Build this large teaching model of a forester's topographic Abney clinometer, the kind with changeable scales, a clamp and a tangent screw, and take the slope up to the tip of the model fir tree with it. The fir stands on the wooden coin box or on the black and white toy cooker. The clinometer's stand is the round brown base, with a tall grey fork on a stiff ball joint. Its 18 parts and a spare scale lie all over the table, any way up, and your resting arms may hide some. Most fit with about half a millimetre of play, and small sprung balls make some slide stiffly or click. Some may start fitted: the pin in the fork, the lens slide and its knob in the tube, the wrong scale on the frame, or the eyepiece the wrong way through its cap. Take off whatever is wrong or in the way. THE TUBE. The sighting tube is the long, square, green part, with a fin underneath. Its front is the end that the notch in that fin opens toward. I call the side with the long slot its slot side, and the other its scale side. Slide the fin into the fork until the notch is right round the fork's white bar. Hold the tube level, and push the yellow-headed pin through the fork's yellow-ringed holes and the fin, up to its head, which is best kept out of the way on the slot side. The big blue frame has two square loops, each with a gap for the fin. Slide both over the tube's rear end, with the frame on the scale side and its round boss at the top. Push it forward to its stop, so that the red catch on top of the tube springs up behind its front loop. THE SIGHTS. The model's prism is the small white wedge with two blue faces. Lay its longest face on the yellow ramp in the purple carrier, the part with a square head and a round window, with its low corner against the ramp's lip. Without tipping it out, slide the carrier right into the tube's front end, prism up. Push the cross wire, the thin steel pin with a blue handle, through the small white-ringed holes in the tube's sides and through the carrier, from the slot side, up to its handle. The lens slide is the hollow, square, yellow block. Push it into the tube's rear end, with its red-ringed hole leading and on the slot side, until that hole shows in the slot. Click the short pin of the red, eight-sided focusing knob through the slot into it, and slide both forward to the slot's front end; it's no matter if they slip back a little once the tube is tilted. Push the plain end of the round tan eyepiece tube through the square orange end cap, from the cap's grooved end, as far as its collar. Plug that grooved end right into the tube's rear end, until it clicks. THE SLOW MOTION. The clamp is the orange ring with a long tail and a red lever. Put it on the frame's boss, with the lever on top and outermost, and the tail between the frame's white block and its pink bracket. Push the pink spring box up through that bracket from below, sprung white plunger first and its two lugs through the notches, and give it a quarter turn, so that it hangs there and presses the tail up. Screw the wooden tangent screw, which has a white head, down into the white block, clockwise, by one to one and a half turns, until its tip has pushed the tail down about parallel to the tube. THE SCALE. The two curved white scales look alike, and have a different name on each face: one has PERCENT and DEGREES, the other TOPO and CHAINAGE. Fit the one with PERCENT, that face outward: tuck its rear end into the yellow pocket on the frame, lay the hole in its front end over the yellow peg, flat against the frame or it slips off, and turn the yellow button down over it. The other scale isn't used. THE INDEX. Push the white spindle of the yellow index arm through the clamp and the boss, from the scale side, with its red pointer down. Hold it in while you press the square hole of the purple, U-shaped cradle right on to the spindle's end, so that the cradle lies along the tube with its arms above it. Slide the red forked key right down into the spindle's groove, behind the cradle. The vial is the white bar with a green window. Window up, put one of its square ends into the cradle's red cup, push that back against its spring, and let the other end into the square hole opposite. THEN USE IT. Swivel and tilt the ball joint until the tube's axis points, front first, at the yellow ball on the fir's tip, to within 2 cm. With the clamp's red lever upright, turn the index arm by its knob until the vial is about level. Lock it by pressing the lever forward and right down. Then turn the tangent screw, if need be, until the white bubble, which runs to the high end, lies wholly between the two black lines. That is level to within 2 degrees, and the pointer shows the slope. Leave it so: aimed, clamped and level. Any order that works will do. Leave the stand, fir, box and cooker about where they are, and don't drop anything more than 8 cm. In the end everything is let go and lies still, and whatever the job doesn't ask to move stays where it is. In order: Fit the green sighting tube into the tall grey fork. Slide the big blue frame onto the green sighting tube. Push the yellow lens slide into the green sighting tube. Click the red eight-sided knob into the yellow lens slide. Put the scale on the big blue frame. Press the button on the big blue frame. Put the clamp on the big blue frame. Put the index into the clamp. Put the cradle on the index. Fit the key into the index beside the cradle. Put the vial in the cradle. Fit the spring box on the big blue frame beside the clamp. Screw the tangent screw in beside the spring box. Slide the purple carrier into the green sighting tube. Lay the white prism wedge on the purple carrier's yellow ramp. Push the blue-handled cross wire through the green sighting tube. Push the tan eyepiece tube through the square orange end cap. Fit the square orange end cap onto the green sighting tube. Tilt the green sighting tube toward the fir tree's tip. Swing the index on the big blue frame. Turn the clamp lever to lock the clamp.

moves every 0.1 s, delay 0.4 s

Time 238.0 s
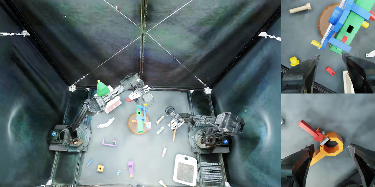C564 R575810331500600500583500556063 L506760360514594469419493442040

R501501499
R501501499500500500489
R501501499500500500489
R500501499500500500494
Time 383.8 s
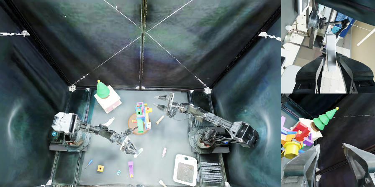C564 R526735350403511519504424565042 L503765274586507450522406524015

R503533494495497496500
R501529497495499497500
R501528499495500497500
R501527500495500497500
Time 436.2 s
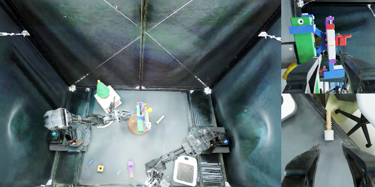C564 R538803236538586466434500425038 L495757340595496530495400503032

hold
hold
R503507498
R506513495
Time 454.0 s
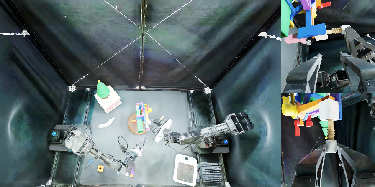C564 R516733317430549552438495422019 L516744300548502588511401496032

R502516503499501496490
R502514503499501496490
R502514503499502496490
R502515503499502496490
R502515503500501496490
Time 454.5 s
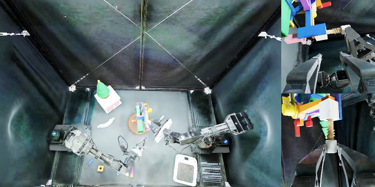C564 R516733317430549552438495422019 L516744300548502588511401496032

R502515503499501496490
R502514503500502496490
R502514503499502496490
R502514503499502497490
R502515503499502496490
R502515503500501496490
R502514503500501496490
R502514503500502496490
R502514503500502496490
R502514504500502496490
R502515503500501496490
R502514504500501496490
R502510503500502497490
R502505502500503497490
R501501501501503497490
R500496500501503498490
R500498499
hold
R499498500
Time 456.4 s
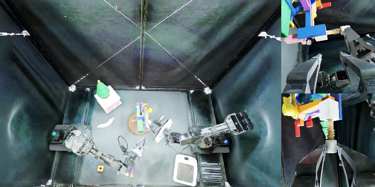C564 R517733317431549554437496423019 L516744300548502588511401496032

R498498499
R498498499
R498498499
R498498500
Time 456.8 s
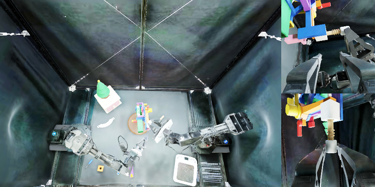C564 R517733317433550555435497424019 L516744300548502588511401496032

R499498500
hold
hold
hold
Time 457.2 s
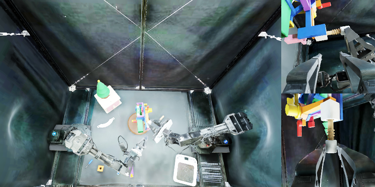C564 R517733317433550555435497424019 L516744300548502588511401496032

R500501501500500499490
R500501501500499499490
R501502501
R501502502
R502504502
R502505502
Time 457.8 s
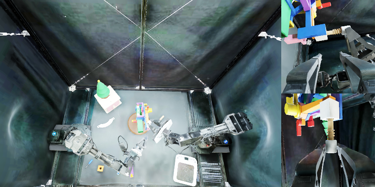C564 R516733316433550555436498423019 L516744300548502588511401496032

R502505502
R502507502
R503507502
R503508502
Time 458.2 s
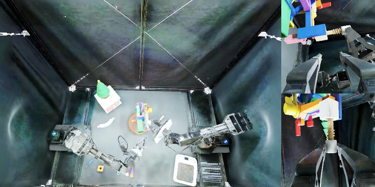C564 R516733316433550554436497423019 L516744300548502588511401496032

R503508502
R503507502
R503508502
R503508502
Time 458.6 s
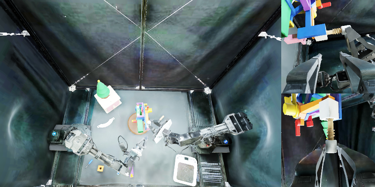C564 R516733316432550554436497423019 L516744300548502588511401496032

R503507502
R503507501
R503506502
R502506501
R502505501
R501505501
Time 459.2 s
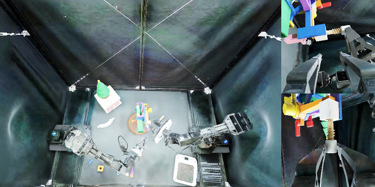C564 R516733316432549554437497423019 L516744300548502588511401496032

R501505501
R501505501
R501505500
R501505500
R501504501
R501504501
R501505501
R501505500
R501505500
R501504501
R502504501
R503503501500501498490
R504502501
R504501501
R504503501
R504503501
R503504501
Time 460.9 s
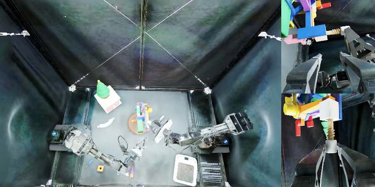C564 R517733317432549554436497423019 L516744300548502588511401496032

R503505501
R502506501
R502507501
R502508501
R502508501
R502509501500501497490
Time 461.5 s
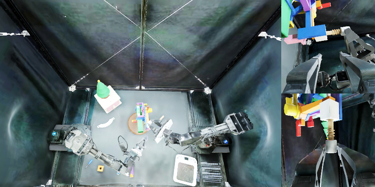C564 R517733316432549554436497423019 L516744300548502588511401496032

R502508501500501497490
R502507501
R502508501
R502508501
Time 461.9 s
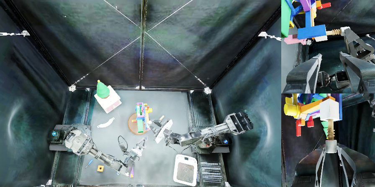C564 R517733316432549554436496423019 L516744300548502588511401496032

R502508501
R502508501
R502508501
R502508501
R502508501
R502508501
R502508501
R502508501
R502507501
R502507501
R501505501499501496490
R501501501498500495490
R502500502498501496490
R502498504498502497490
R501498503
R501499504
R501499504
R501498504
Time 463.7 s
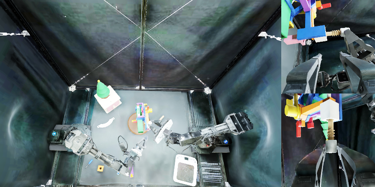C564 R517733316433552553437498422019 L516744300548502588511401496032

R501498504
R501499504
R500498504
R500499503
R500499503
